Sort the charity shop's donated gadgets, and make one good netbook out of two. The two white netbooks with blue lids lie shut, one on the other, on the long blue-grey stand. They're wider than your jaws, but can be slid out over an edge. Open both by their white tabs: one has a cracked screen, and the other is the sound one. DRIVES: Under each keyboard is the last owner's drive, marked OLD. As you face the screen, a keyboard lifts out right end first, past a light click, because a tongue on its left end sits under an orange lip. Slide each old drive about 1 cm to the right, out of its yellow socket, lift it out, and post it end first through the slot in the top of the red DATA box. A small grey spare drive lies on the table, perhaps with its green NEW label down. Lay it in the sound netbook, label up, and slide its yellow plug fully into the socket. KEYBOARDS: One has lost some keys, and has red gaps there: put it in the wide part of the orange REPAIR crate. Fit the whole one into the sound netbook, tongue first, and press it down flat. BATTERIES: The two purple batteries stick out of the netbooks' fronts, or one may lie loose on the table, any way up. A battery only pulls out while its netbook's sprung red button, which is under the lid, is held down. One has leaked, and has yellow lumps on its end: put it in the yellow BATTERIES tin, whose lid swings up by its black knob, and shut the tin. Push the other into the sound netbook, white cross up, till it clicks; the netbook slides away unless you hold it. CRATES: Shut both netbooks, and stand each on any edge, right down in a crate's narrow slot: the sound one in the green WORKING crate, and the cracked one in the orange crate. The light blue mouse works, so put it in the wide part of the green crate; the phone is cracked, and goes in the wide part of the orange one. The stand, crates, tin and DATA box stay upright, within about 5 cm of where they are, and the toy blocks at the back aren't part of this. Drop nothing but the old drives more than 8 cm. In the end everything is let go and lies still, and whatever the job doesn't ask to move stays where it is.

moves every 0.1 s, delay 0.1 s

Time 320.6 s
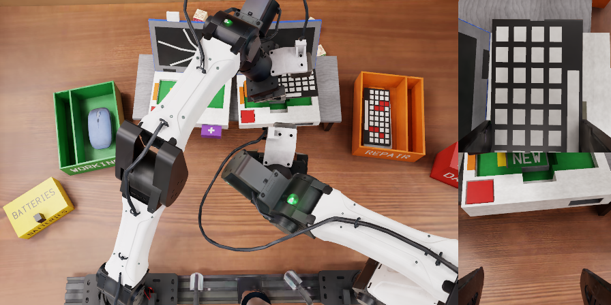C572 R519687311507572569600498491070 L525686348552585506504505400064

L500498500
L500498500
hold
hold
L500498500
L500498500
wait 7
L501504500
L502509500
L502511498
L501506497499501501490
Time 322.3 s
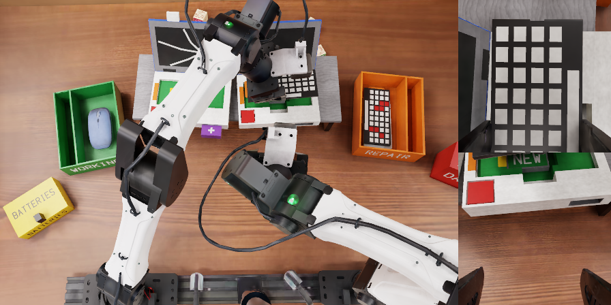C572 R519687311507572569600498491070 L525689349552585506504505400064

L502503498
L502504499
L502507500
L502510500
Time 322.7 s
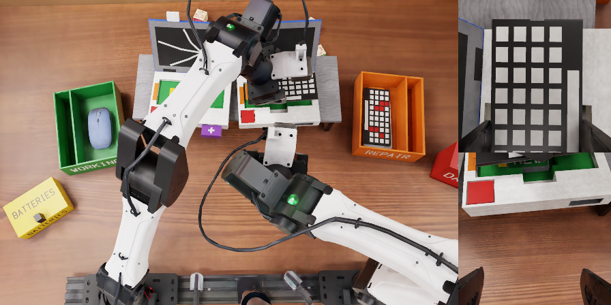C572 R519687311507572569600498491070 L525690349552585506503505400064

L502512498
L502509498
L501506498
L500504499
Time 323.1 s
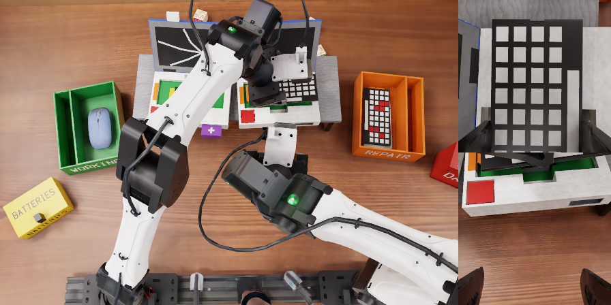C572 R519687311507572569600498491070 L526692348552585506503505400064

L500504500
L500504500
L500504500
L500503500
L500503500
L500503500
L500503500
L500503500
L500503500
L500503500
L500503499
L500503500
L500503500
L500503500
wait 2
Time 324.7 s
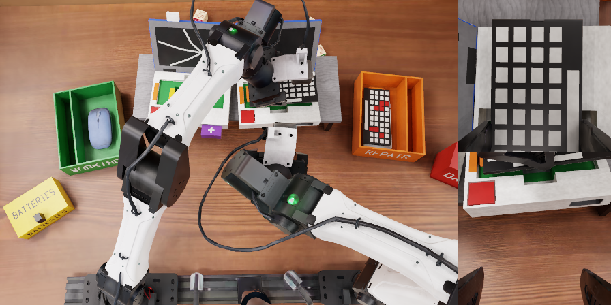C572 R519687311507572569600499491070 L526693348551586505503504400064

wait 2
L500503500
L500506499499500500490
L499508499
L499509499498500500490
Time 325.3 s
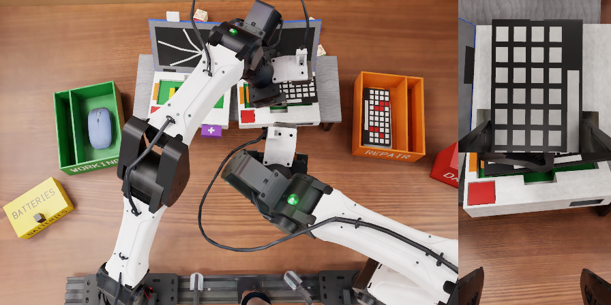C572 R519687311507572569600499491070 L526694348551586505503504400064

L500508499
L500505499
L500503499
L500503499
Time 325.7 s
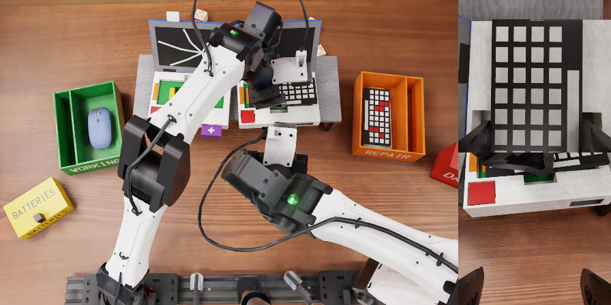C572 R519687311507572569600499491070 L526695348551586505503504400064

L500503499
L500503499
L500503499
L499503499
L499503499
L497503499
L494502499
L493502498498500500490
L491501497
L488500497498500501490
L487500497
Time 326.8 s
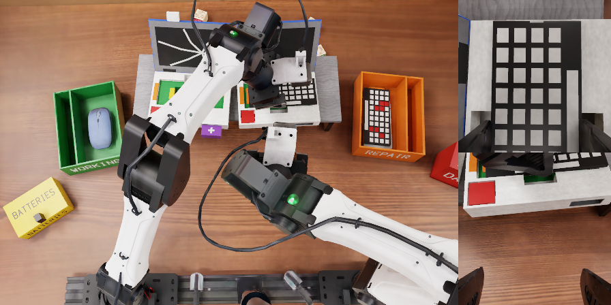C572 R519687311507572569600499491070 L526696348552586504503503400064

L487501497
L487501497498500503490
L487501498498500503490
L488500499
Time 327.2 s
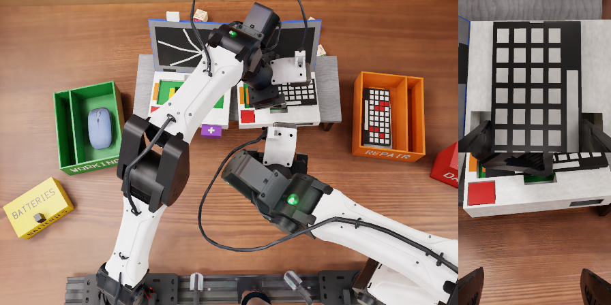C572 R519687311507572569600499491070 L526696348552585504502503400064

L488500499
L489500500
L489500500
L490500500
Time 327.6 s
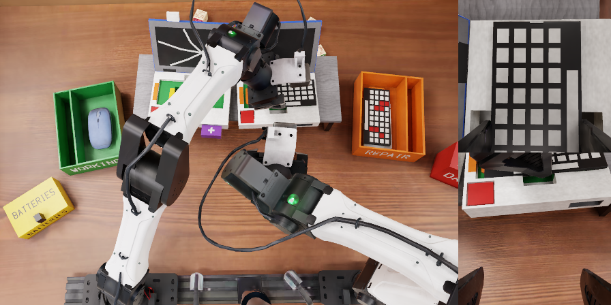C572 R519687311507572569600499491070 L526696348552585503502503400064

L489499500
L488498500
L489497501
L491497502
L492497502
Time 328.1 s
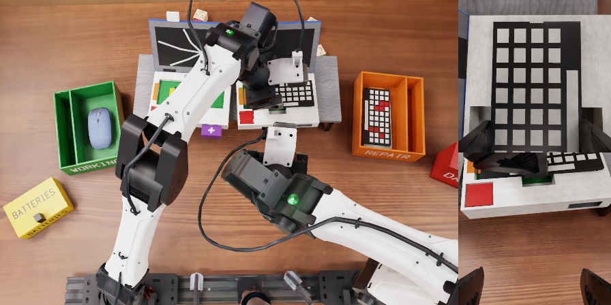C572 R519687311507572569600499491070 L525696348552585502502501400064

L493497502
L493497502
L493497502
L493497502
L493497502
L493497502
L493497502
L491496502502499502490
L488496503
L488496502
L490496502
L492496502
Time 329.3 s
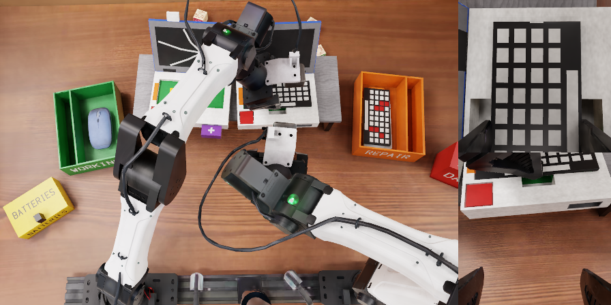C572 R519687311507572569600499491070 L523696348552586502501501400064

L494495503
L494495503
L494495503
L494495503
L495495503
L497495503
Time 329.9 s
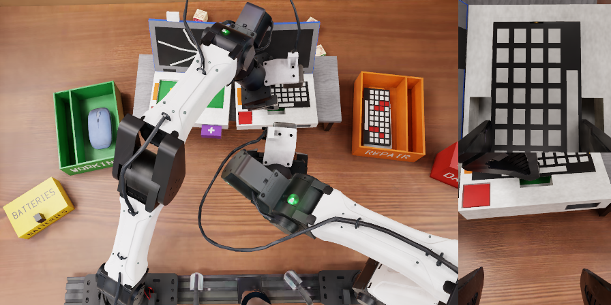C572 R519687311507572569600499491070 L522696347551586502501501400064

L498494503
L499494502
L499494503
L499494502
L500494502
L501494501
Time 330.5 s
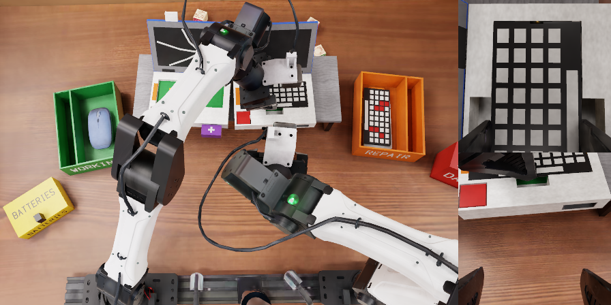C572 R519687311507572569600499491070 L521696348550587502502501400064

L502495501
L502495500
L503495500
L503495500
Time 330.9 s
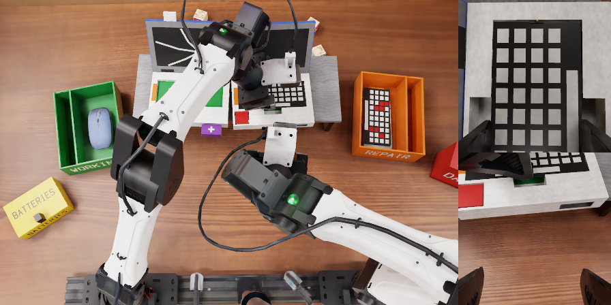C572 R519687311507572569600499491070 L520696348549587503502502400064

L503495500
L503495500
L503495500
L503496500
L503496500
L503496500
L503497500
L503498500
L503499500
L503499500
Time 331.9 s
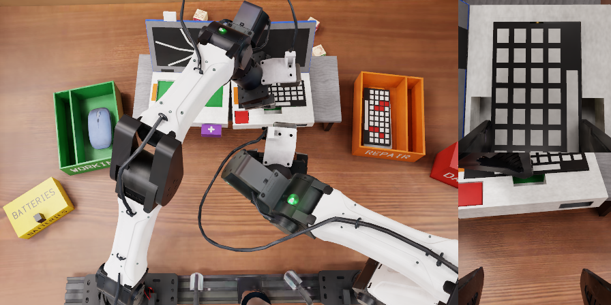C572 R519687311507572569600499491070 L520695348549587503502502400064

L502502499
L501505499499500501490
L501505499
L500508498
L499511498499500503490
L499511498499500503490
L499511498499500503490
L499511498499500503490
L499511498499500503490
L499511498499500503490
L499510498499500503490
L499509499
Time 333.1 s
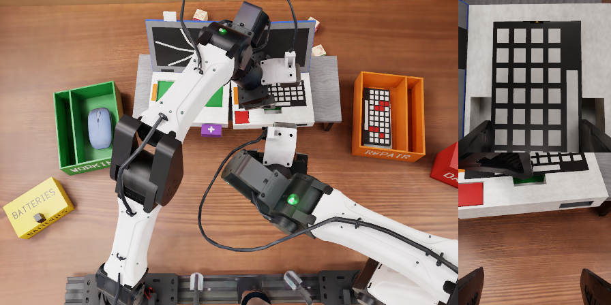C572 R519687311507572569600499491070 L520696348549587503503502400064

L499508500
L499508500
L499508500
L499507500
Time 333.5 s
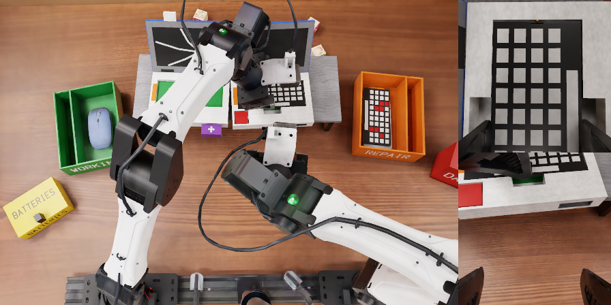C572 R519687311507572569600499491070 L520696348548588504503502400064

L499507500
L499507500
L499507500
L499506499
L500506499
L500506499
L500506499
L500506499
L500506499
L500505499
L500505499
L499507499
L498509499498501501490
L498509499
L498508499
L498508499
L498508499
L498508499
L498508499
L498508499
L498508499
L498508499
L498508499
L498504499499500500490
L498500499500500500490
L498500499500500500514
L498500499500500500509
L498500499500500500507
L498500498
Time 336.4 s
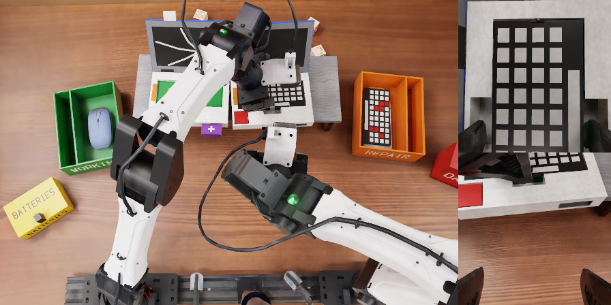C572 R519687311507572569600499491070 L520697348547588504503503400073

L498500498
L498500497
L499499497
L499485497502500497500
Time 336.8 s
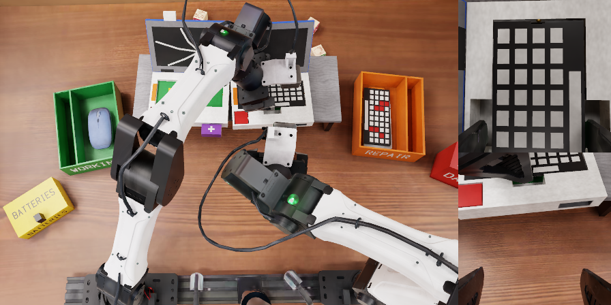C572 R519687311507572569600499491070 L520697348547588504502504400072

L498471498504500496500
L492460501505497496500
L489449505506494495500
L481442511505487496500
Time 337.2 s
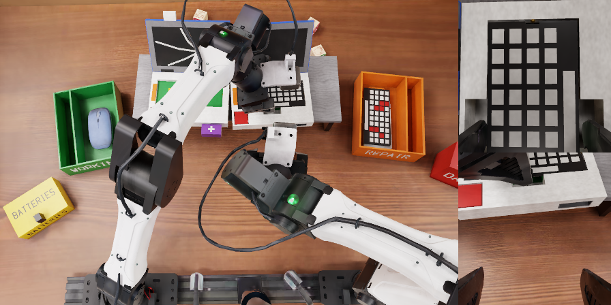C572 R519687311507572569600499491070 L519696347547588504503503400072

L474439516503481497500
L471438521503477498500
L472437524504475498500
L472440522504474498482
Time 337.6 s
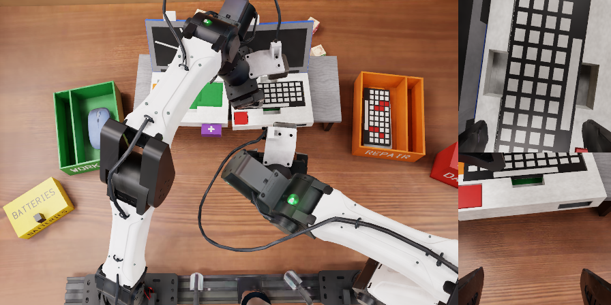C572 R519687311507572569600499491070 L510689348542591505520496402072

L472445519504474498482
L467452514503474499492
L463454511503474499500
L460456506504474499500
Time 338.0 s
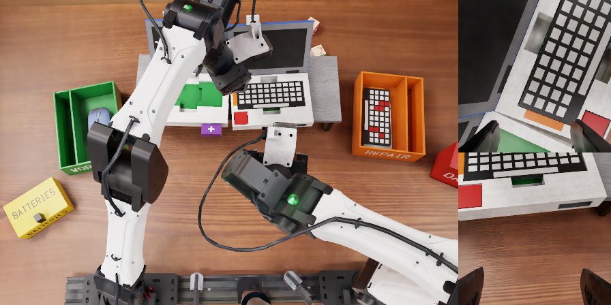C572 R519687311507572569600499491070 L500684351535593509544492410054

L459455503505474499500
L463460499503474500500
L468466498502474500500
L472473498500474501500
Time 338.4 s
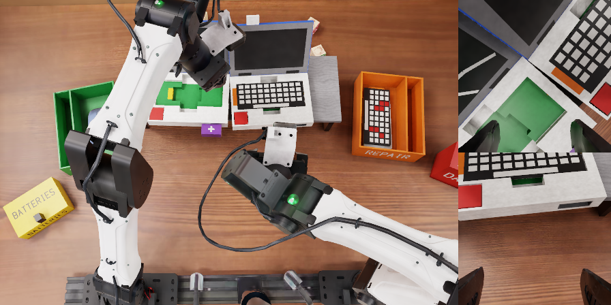C572 R519687311507572569600499491070 L488680351527595514565492424054

L473474497500474501500
L474472499501473501500
L474471498502473501500
L474473497502473501500
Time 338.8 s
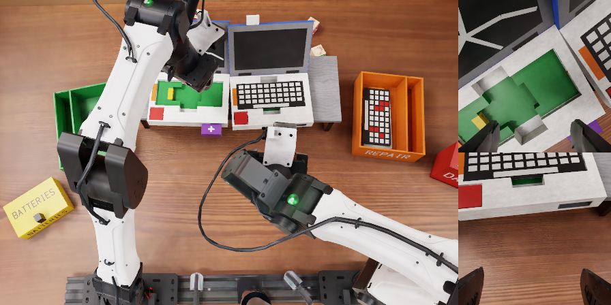C572 R519687311507572569600499491070 L480681349518598511582491443054

L475474496502473501500
R487501506500499500492 L475480492503476501500
R473502512500499500492 L476485489504479501500
R461503516 L476488488505482500500
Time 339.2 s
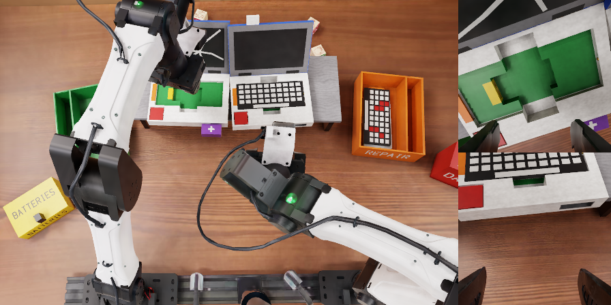C572 R517687312507572569600498492065 L472682346511599508593492465054

R469502512501499500500 L482483494506487500500
R470500513 L483487491507489499500
R467499515502500502500 L484494488507489499500
R463500517 L482498482506489500500
